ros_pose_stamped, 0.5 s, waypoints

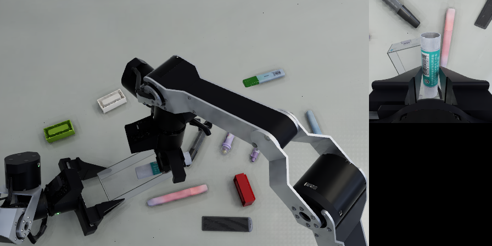R 292 9 87, -16 14 -98, -97 -23 12, 26. L 276 122 24, 35 -78 -52, 91 41 0, 72. Camera 31 -16 719, 49 -3 -87, -7 -100 0
right_pose: {position: {x: 0.2923, y: 0.0087, z: 0.0870}, orientation: {x: -0.778, y: 0.620, z: 0.105, w: 0.004}}
right_gripper: {position: 0.0262}
left_pose: {position: {x: 0.2758, y: 0.1223, z: 0.0239}, orientation: {x: 0.476, y: 0.731, z: -0.265, w: 0.410}}
left_gripper: {position: 0.0717}

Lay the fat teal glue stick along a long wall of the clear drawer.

right_pose: {position: {x: 0.2962, y: 0.0620, z: 0.0446}, orientation: {x: -0.835, y: 0.537, z: 0.116, w: -0.022}}
right_gripper: {position: 0.0153}
left_pose: {position: {x: 0.2758, y: 0.1225, z: 0.0240}, orientation: {x: 0.476, y: 0.731, z: -0.265, w: 0.410}}
left_gripper: {position: 0.0627}
